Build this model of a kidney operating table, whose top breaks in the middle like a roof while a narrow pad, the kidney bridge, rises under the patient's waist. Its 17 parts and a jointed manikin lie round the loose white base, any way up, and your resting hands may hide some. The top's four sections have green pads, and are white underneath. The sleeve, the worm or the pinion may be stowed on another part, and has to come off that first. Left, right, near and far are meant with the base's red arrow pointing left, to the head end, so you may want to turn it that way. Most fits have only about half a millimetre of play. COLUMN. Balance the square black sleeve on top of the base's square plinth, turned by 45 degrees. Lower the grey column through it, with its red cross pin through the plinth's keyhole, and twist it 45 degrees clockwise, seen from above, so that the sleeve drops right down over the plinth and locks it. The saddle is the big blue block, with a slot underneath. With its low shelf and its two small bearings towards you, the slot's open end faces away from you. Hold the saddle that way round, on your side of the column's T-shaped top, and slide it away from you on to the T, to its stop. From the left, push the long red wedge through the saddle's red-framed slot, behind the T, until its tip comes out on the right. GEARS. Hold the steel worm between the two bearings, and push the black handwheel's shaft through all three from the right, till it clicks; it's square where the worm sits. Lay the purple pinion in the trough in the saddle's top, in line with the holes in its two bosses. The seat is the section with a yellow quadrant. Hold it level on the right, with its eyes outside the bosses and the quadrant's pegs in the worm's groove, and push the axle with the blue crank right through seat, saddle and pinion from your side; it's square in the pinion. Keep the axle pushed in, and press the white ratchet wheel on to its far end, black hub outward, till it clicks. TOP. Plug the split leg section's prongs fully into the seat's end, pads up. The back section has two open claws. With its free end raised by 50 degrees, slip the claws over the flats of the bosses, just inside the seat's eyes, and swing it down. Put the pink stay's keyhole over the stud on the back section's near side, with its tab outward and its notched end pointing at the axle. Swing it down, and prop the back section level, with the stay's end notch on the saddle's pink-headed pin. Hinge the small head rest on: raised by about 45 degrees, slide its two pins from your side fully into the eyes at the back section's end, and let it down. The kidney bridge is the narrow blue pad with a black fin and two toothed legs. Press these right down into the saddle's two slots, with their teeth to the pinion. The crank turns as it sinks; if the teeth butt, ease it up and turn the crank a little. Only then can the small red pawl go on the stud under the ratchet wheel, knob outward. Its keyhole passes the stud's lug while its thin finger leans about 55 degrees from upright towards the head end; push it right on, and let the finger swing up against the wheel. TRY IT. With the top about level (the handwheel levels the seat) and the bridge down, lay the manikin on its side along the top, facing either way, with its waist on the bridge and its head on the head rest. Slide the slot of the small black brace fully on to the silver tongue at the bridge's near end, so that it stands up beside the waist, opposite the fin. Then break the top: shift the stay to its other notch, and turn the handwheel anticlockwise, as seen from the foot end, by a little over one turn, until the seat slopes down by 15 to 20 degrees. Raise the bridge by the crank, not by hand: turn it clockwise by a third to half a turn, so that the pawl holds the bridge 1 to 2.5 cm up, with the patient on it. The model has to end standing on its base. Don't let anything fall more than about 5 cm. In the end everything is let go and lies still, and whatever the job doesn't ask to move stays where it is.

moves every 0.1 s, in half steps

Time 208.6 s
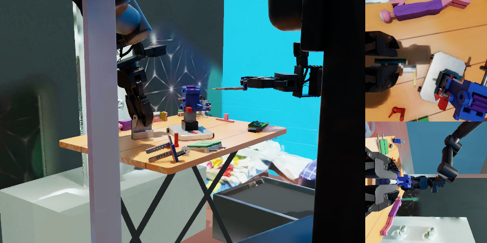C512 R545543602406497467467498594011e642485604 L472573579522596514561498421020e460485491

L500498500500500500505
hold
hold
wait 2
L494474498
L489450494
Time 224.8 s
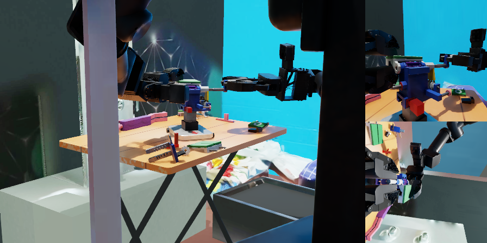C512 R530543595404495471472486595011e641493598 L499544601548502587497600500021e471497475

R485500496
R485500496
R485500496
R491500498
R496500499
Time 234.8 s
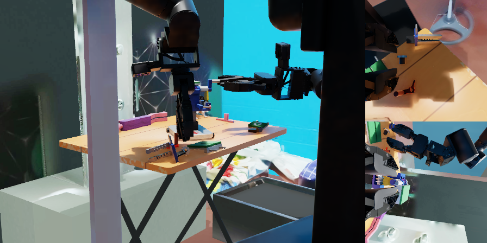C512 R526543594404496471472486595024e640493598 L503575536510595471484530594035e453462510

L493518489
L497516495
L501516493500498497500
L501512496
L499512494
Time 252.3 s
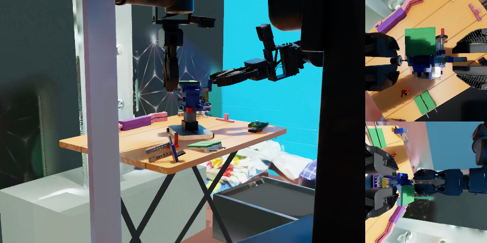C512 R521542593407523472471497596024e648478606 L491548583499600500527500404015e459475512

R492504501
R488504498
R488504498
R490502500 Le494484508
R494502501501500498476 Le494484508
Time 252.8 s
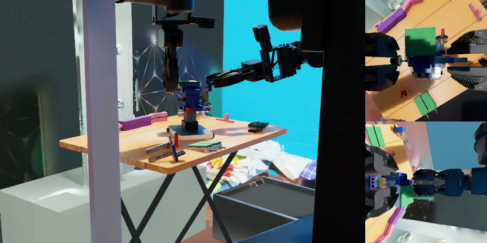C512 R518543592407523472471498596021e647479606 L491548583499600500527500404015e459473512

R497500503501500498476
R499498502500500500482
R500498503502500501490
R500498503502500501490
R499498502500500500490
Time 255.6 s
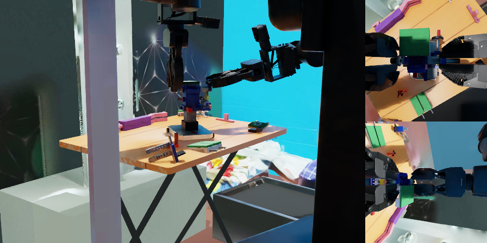C512 R518543592407524472471498596011e646479606 L494548584498600500529500404015e460471517

L517498504
L500500500500500500490
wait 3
L509500502
L513500503
L517500504
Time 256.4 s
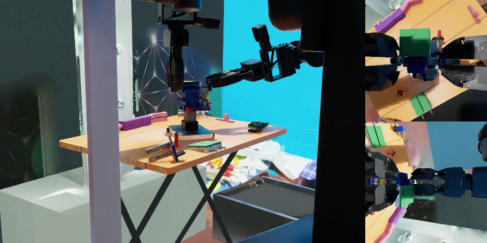C512 R518543592407524472471498596011e646479606 L494548585497600499530500405015e460471517

L522500505
L500500500500500500490
hold
hold
hold
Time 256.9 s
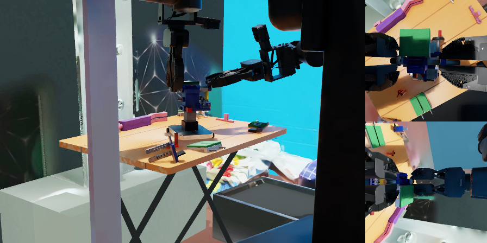C512 R518543592407523472471498596011e646479606 L494548584497600499531500405015e461471518

hold
L507500503
L513500506
L516500505
L521500506
L500500500500500500490
L500500500
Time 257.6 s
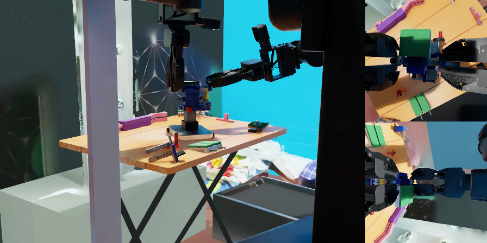C512 R518543593407524472471498596011e646479606 L494548585496600499532500405015e461471519

hold
hold
hold
L500500500504500501490
L497500500509502502490
L498500499522504505490
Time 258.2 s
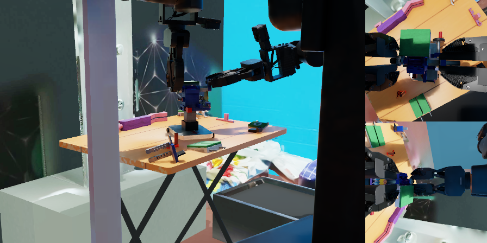C512 R518543592407523472471498596011e646479606 L494548585496600504531505405015e460472516

L498500499532504508490
L500502497535504510490
L500502497535504510490
L500502497535506508490
L501500496535506508490
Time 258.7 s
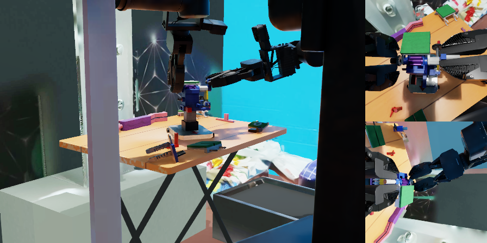C512 R518543592407523472471498596011e646479606 L494548585489593535525537411015e458477503

L501500496519502505490
L501502496
Le504508495
hold
hold
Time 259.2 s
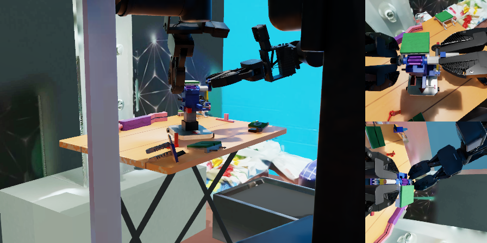C512 R518543592407523472470498596011e646479606 L494548585488591540524542412015e458480499

hold
hold
L499500502504498501490
L502500501507498501490
L504500498507498501490
L507500498507498501490
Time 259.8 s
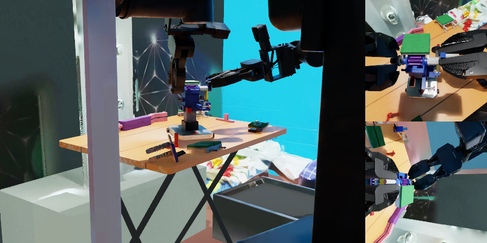C512 R518543592407523472471498596011e646479606 L494548585486589544525546415015e459481498

L510500500
L514500501
L516500503e513518503
L510500500e511516499
L507500501
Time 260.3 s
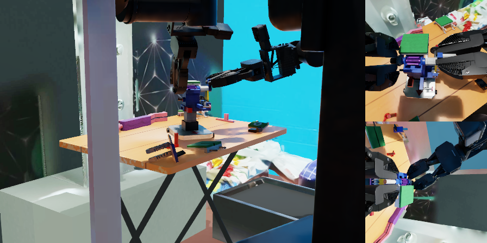C512 R518543592407523472471498596011e646479606 L495548585486588545526547416015e460484497

L507500501
L507500501
L507500501
L507500501
L507500501
L506500499
R500500500500500500514 L503500500
R500500500500500500514 L501500498
R516496505500500500513 L501500498500502500514
R532492511500500500507 L500500497500500500513
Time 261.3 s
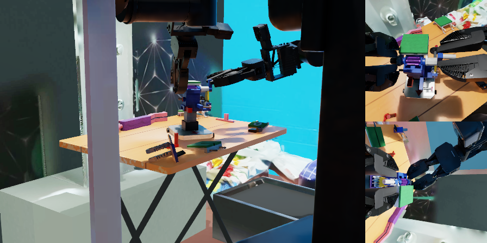C512 R520542593407523472471497596022e647478606 L496548585486588545525547415019e460484497

R543492514 L502482488500500500511
R542492511 L502464478e493496489
R526496506 L508460465502506504540e492494481
R510500500 L516468451504510508540
L527492437506516515540
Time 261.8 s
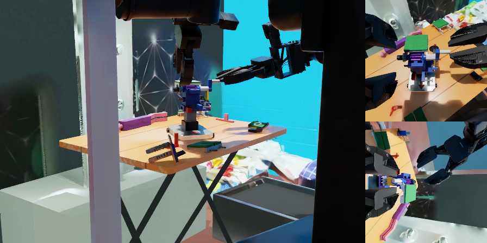C512 R526541595407523472471497596024e651474606 L499540578485586549519551416058e459483494

L531506435508520519524e504514470
L527518444503516515513e513526459
L528528446502514517505
L529534444501518524500
L526532454499514517500
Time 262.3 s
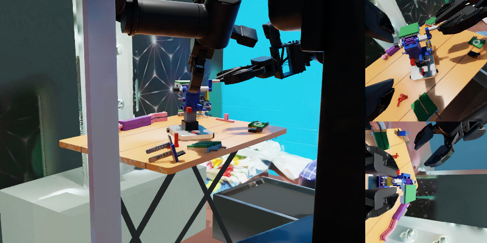C512 R526541595407523472471498596024e651474606 L505543566478580556497556417077e462488488

L524534460498512519500e532540451
L528536456497516529500e542548441
L529548444492516532500
L529544454491516531500
L530540460491516531500
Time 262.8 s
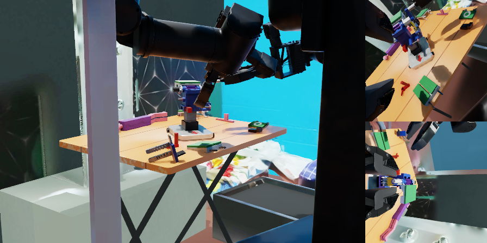C512 R526541595407523472471498596024e651474606 L512551556466575557471549418077e471497480

L529536461489514532500e547534458
L526538464488514531500e549532449
L522540464485512529500
L521540468483514530500
L521540474485514532500e543522475
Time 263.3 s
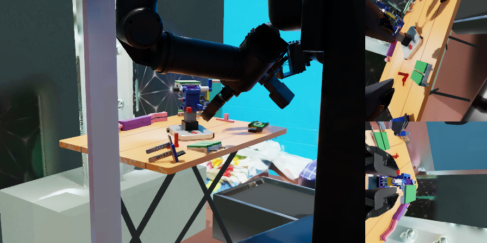C512 R526541595407523472471498596024e651474606 L518560548452569554449528419077e480503474

L514528483491508518500e536514462
L507528482490506512500
L503528487491508518500
L504530485489508520500e529510477
L506518489492506509500e528506466
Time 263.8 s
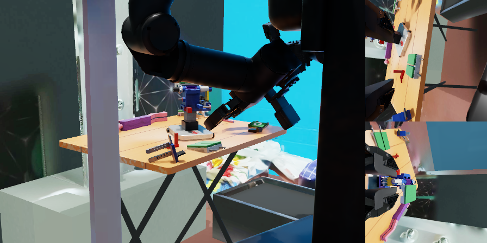C512 R526541595407523472471498596024e651474606 L520567545446566552440513421077e487507469

L500516490494502508500
L498516493495504509500
L502516494495504509500
L502514494494504508500e524502470
L503514493494504508500e529502464
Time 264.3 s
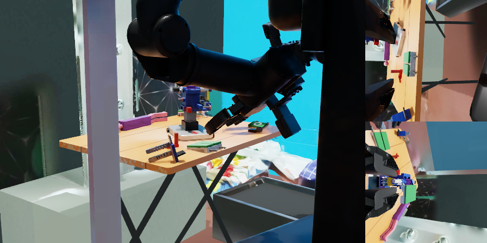C512 R526541595407523472471498596024e651474606 L521570544443564552436505423077e492507465

L499516489495502506500
L498514493495502506500
L500508497496502505500
Le515500481
Le513498480
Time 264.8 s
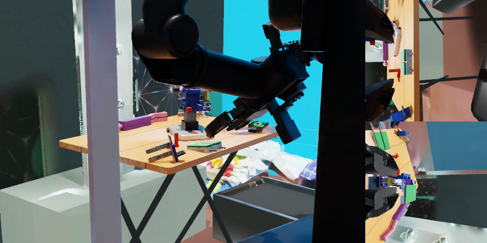C512 R526541595407523472471498596024e651474606 L521572544442563551435500424077e495508462

L498502496
hold
hold
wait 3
L491514508
L479528517503500500500
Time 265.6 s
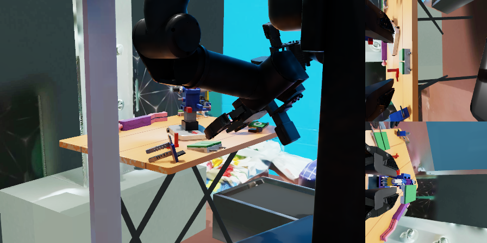C512 R526541595407523472471498596024e651474606 L520573543442564551435500424077e495508461

L482522513
L483518512e512502492
L486520514e513502490
L484520507
L488514508
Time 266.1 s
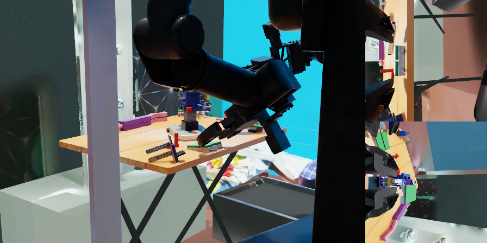C512 R526541595407523472471498596024e651474606 L516579547442563551435501424077e497508460

L490512510
L488510511
L491506508
L494506508e508502496
L492506509e508502496
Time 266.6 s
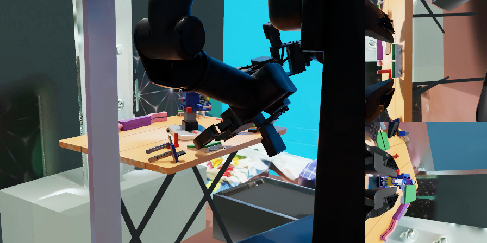C512 R526541595407523472471498596024e651474606 L514581549442563551435501424077e497508461

L492508507
L493508505
L497506503500500500460
L497502503502500501460
L497500503502500501460
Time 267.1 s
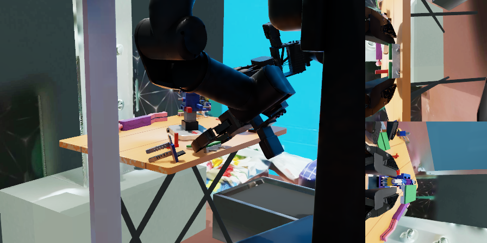C512 R526541595407523472471498596024e651474606 L512582549441563551435501424064e498508461

L500500503500500500460
L502500501500500500460
L500500503500500500460
hold
hold
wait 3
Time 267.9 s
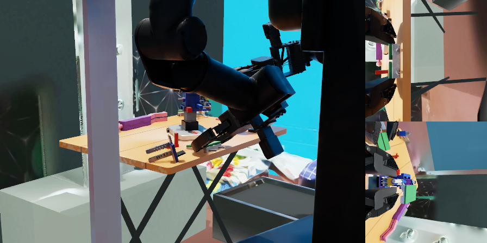C512 R526541595407523472471498596024e651474606 L513582550441563552435501424064e498508461

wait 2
R506530505502492494496 L500480500
R515558510504484488500 L500460500
R515560517504486488500 L500458500
R501560518505490491500 L488458498502504501490
R487568516505490491500 L474452497502508501490
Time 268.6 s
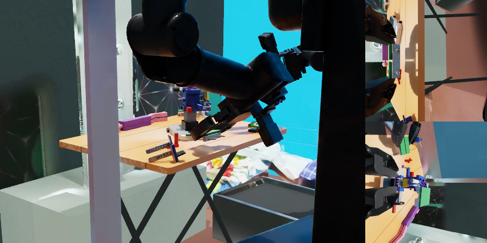C512 R529552596412530463461498592021e647478607 L512575550442563552434501425064e494507459

R482572516503488490500 L466450498502508501490
R472568521503488490500 L460448509502510501490e458468476
R463562524505490491500 L455448518502510501490e456466478
R460556521505490491500 L448448520502508501490
R454540519503492493500 L452450531503508503490
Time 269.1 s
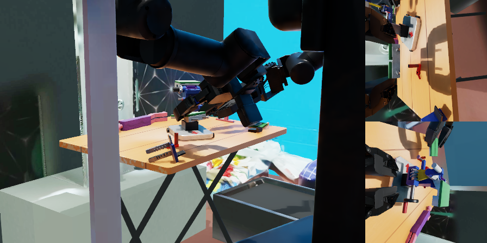C512 R520569599420538454450500587021e631489606 L501561553446562558427501431064e481498455

R447524519503494493500e445526495 L452450541503508503490
R445514515504494495500e447522496 L455450543503508503490
R457510512 L457452547503508503490
R476516504 L459454551503508503490
R485518496 L457454553503508503490
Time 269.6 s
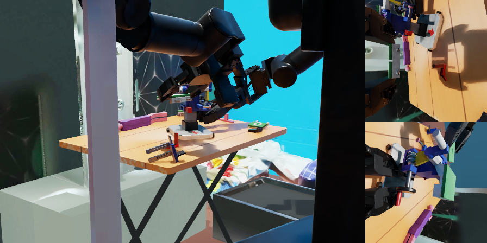C512 R510573600423541452447500585021e621494605 L491551564450560562422501437064e472492458

R490510497 L459456554503508503490
R497504500 L461456558503508503490
R500504503 L462458560503508503490
L464460561503508503490
L467462563503508503490
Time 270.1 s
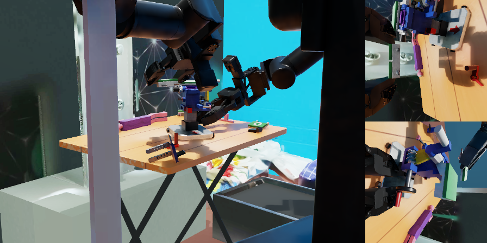C512 R509574599423541452447500585021e619494605 L483542578455559566418501443064e466489465

L469462565503508503490
L472466567503508503490
L474470571503508503490
L478472569503508503490
L484478571503508503490
